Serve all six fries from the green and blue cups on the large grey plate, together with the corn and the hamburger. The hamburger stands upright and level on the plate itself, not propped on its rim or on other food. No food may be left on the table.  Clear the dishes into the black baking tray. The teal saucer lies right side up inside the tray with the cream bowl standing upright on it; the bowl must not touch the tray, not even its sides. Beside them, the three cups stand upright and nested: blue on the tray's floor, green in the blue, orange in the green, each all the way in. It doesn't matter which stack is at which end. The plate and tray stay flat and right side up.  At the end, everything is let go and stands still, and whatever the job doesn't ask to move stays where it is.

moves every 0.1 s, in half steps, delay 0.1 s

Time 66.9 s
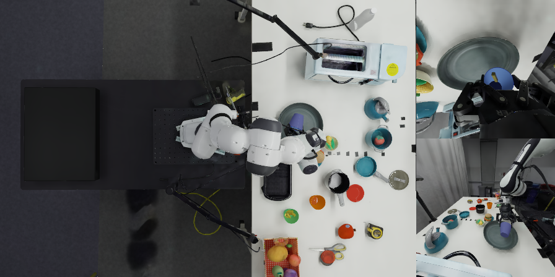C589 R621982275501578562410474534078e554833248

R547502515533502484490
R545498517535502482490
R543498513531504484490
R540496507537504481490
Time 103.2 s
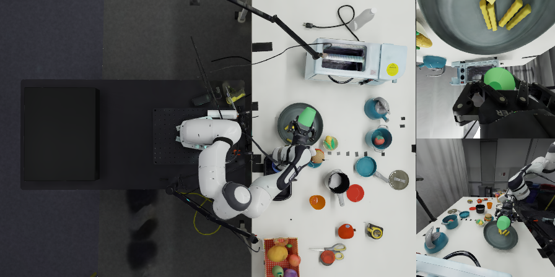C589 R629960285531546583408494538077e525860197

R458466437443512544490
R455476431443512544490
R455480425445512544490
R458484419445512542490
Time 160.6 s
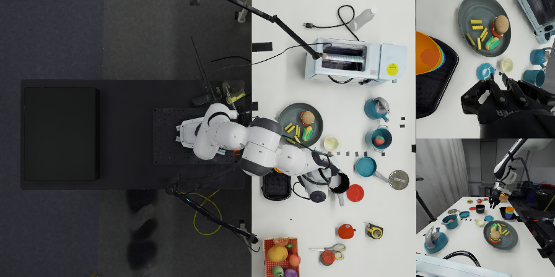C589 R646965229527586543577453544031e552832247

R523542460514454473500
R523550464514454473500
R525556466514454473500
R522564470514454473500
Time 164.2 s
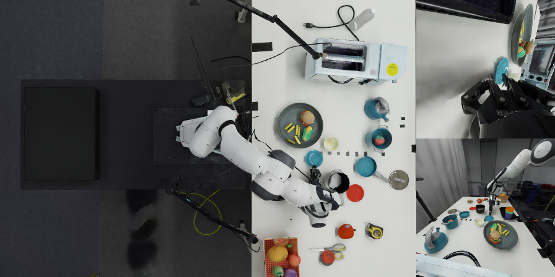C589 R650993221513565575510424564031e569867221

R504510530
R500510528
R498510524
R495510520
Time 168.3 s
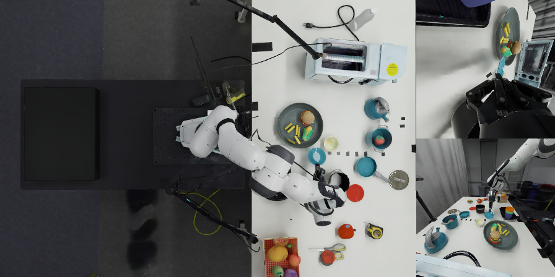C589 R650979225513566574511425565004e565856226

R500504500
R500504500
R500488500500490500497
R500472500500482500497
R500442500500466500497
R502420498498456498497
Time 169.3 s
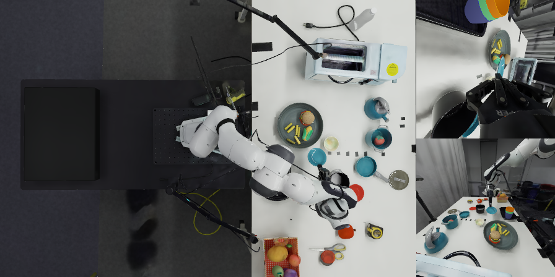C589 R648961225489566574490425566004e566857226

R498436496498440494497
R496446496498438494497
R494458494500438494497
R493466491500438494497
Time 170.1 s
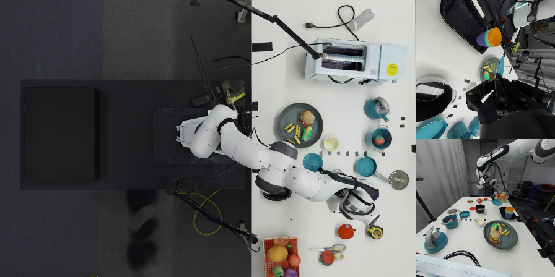C589 R641945221452569554455428552004e572863229

R475498488502436494497
R471504488502436494497
R467510488504436494497
R459512487504436494497
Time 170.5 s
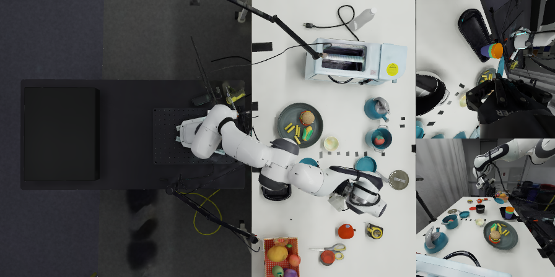C589 R637945217440571537440429538004e574864233

R451516488504436496497
R445518490504436496497
R443516490504436496497
R438514492502436494497
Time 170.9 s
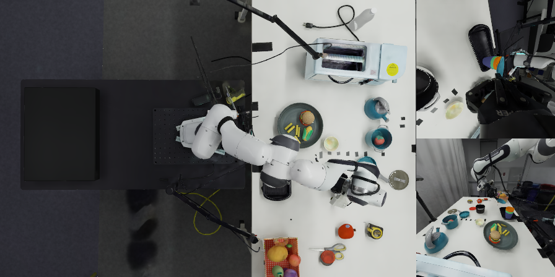C589 R631949213432571519432429519004e574861236

R434514491502436494497
R430514491502434494497
R428514491504434496497
R426514491504434496497
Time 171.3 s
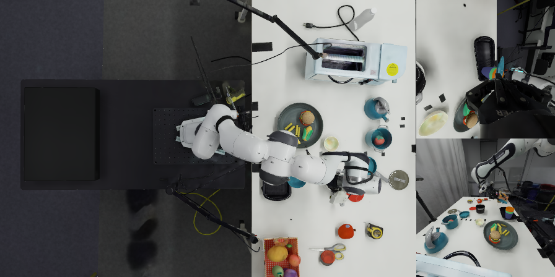C589 R625953209430572498428430500004e570853240

R424524491504434496497
R424534491504434496497
R428552495504440496497
R432566497504446498497
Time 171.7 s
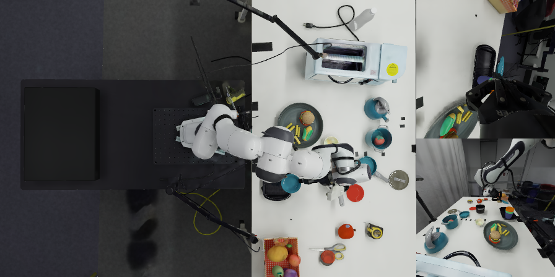C589 R618958205435572477431431480004e565845242

R444580502504458498497
R454586505506468498497
R468560506506480498497
R478558504506488498497
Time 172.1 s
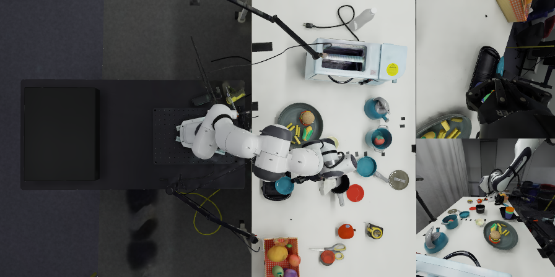C589 R612970205439572467435431469003e564843243

R488558501506492498497
R492562501504494498497
R492550501
R492546501
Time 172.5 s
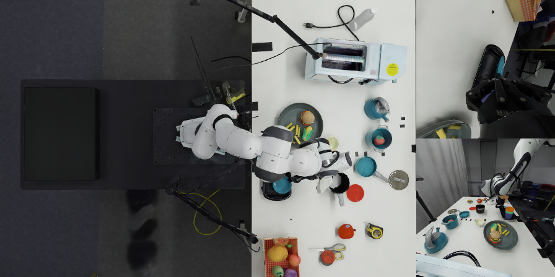C589 R611977205440573466435431467003e565845242

R494540502
R496538502
R498534500
R498532500
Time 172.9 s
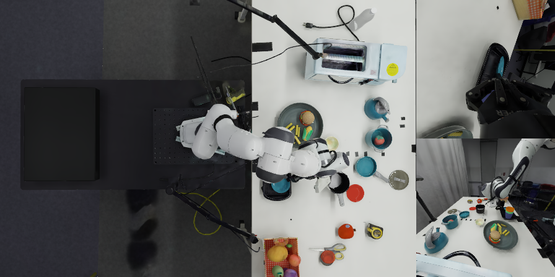C589 R611981205440573466436431466003e567847242

R500530500
R500530500
R502530500
R502524498
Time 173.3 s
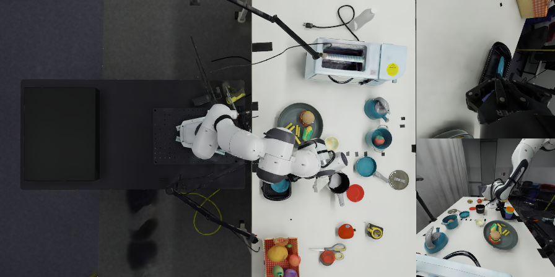C589 R610984205440573466435432466003e568849241

R504518498
R504512498
R504510498
R504508498
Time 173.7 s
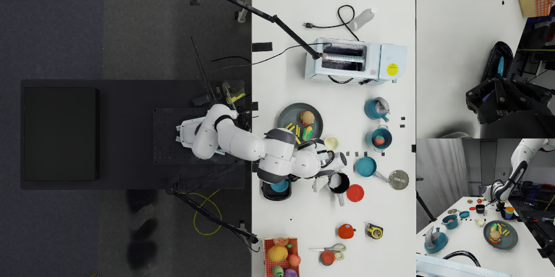C589 R610985205440573466435432466003e568849241

R504508498
R502508500
R502506502
R500502504
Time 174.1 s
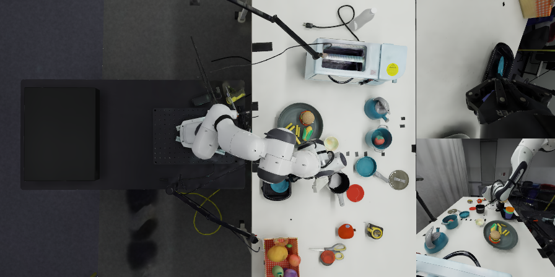C589 R611987204441573466435432466003e569850241

hold
hold
hold
hold
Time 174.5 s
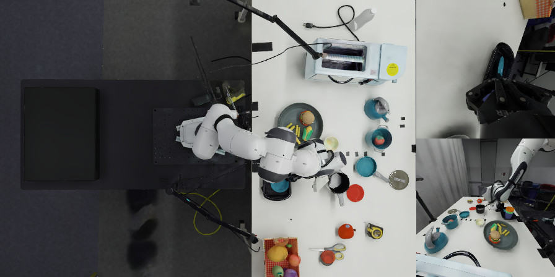C589 R611987204441573465435432466003e569850242

hold
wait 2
R494498504
R488500501
R482500501
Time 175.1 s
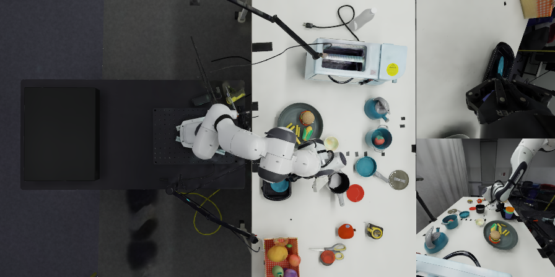C589 R611987205441573466436432465003e569850242

R482500501
R482500503
R484498503
R486496503
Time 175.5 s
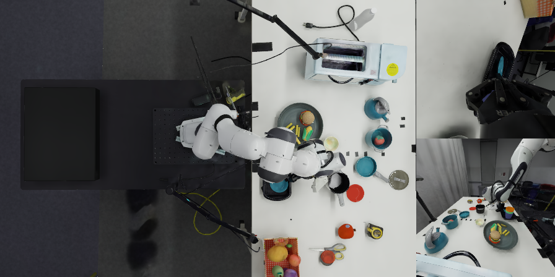C589 R610987204441573466436432465003e569850241

R488496503
R488496503
R488496503
R490496503
R492496501
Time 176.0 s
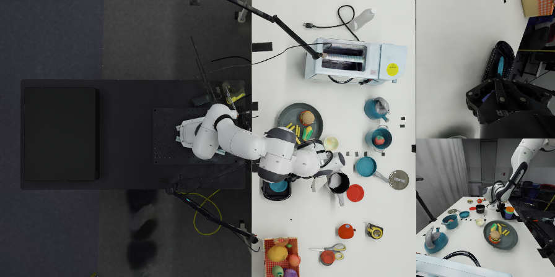C589 R609987205441573466436432465003e569849242

R496496500
hold
hold
hold
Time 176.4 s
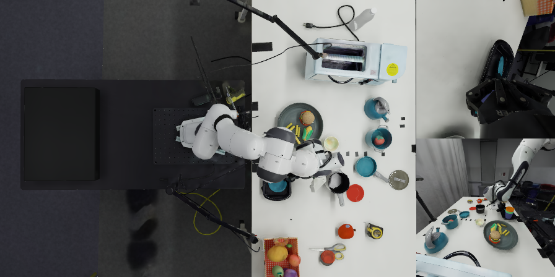C589 R608987205441573466435432465003e568848242

R504502502
hold
hold
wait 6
R500502498500502502514
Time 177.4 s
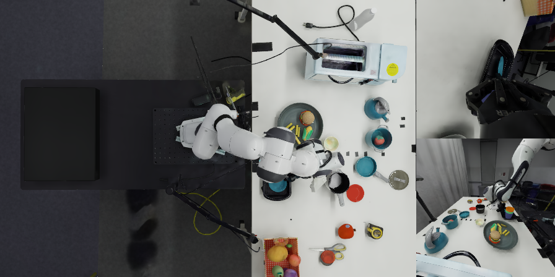C589 R608987205441574466435432465003e568848242

R500502498500502502512
R502502498500500502511
hold
hold
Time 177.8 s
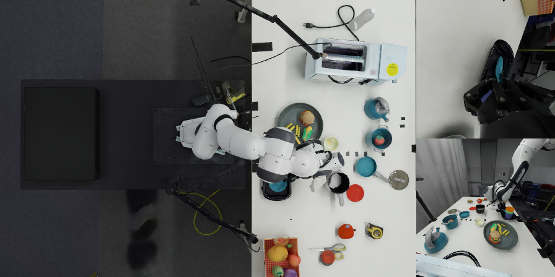C589 R608987205441574466435432465015e568848241

hold
hold
hold
hold
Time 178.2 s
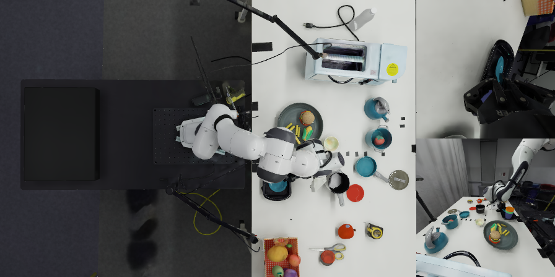C589 R608987205441573466435432465015e568849241

hold
hold
R508486505
R517476509
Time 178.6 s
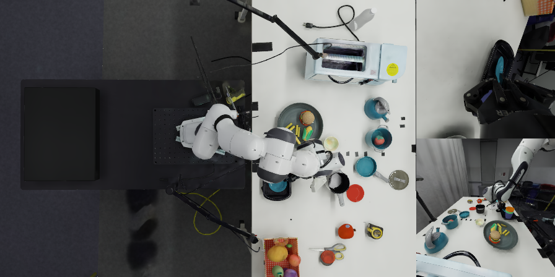C589 R608987205441573466436432465015e568849241

R523456514496510498500
R525440516492520495500
R519434517489536491500
R515432517485546489500
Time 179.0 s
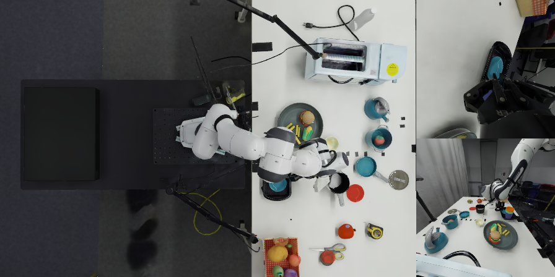C589 R612981206439573469433431472015e568849242

R515440519483550487500
R515448519481552487500
R519458519481554487540
R523466520481556489540
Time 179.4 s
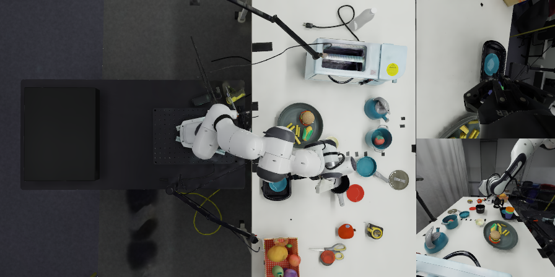C589 R615974209437574478425434496018e567847242

R528472522481556489540
R534480525479556488540
R542492527479556488540
R548500530479554490540
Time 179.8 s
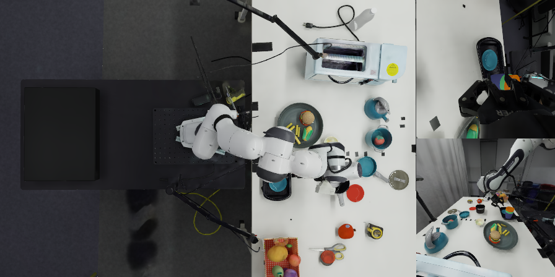C589 R619970212437576489423440523054e568848242

R552508532479554490535
R556512532479556490526
R558516532479556490517
R560518532479556490508
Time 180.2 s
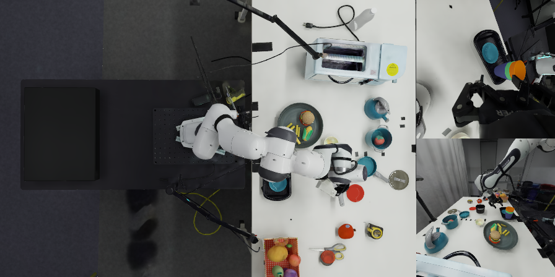C589 R626971217439579498430447548089e570851242

R562518533479556490500
R564520533479556490500
R564520533479556490500
R566520533479556488500
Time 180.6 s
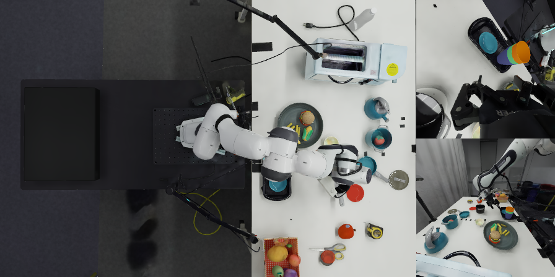C589 R634974222443582507444455570089e573855242

R568522531477556488500
R570522529477556486500
R570524529477556486500
R570524529477556486500
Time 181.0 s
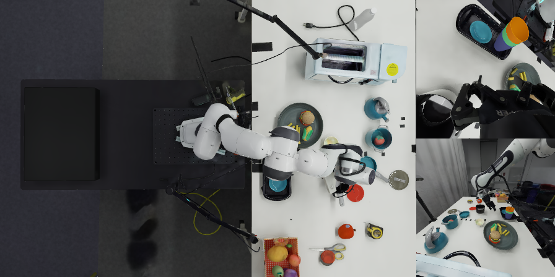C589 R642976228450585514464464586089e575858243

R568524529475556486500
R568524527475556486500
R568522529475556486500
R568522527477556486500
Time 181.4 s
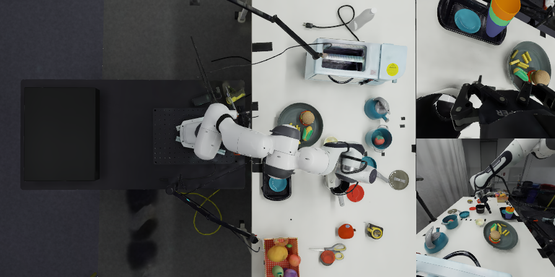C589 R651979233459589518487475596089e577859245

R568522527477556486500
R568522527477556486500
R566522525477556488500
R566522527475556488500
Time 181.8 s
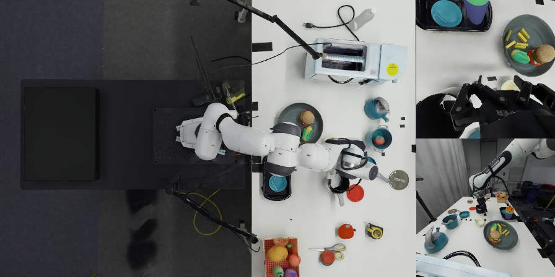C589 R660981238469593519512484598089e578860248

R566522525475556488500
R568522525475556486500
R551516516483540489500
R547514513483538489500
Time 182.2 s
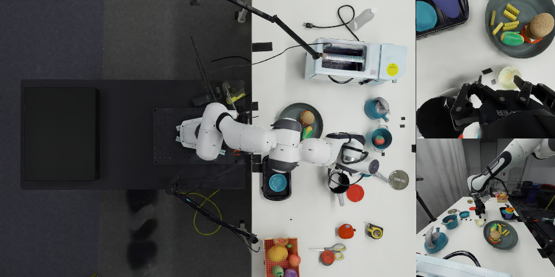C589 R668984243477596516536493593089e579862252

R543512509485536491500
R544512507485536491500
R534510504487526491500
R532510504489522491500
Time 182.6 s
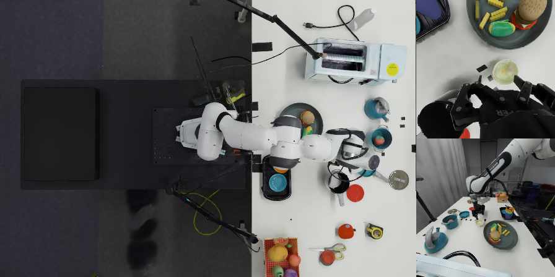C589 R672985245482597514550496587089e580863254

R530508502488520493500
R528506502488520493500
R530506502488520493500
R530508502491520491500
